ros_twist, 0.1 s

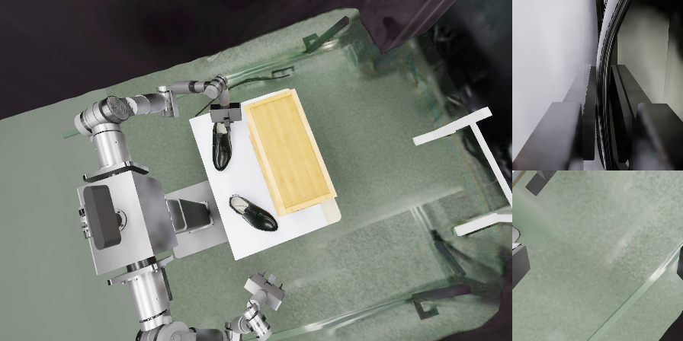R 384 -418 151, 33 0 -94, 62 -75 22, 80. L 418 348 58, -11 -41 -91, -97 25 1, 7. Camera 403 -119 1358, 6 16 -99, 95 -33 1

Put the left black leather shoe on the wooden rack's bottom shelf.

right_twist: {linear: {x: 0.000, y: 0.000, z: 0.000}, angular: {x: 0.00, y: 0.00, z: 0.00}}
right_gripper: {position: 0.080}
left_twist: {linear: {x: -0.001, y: 0.006, z: 0.050}, angular: {x: 0.02, y: 0.02, z: 0.03}}
left_gripper: {position: 0.000}
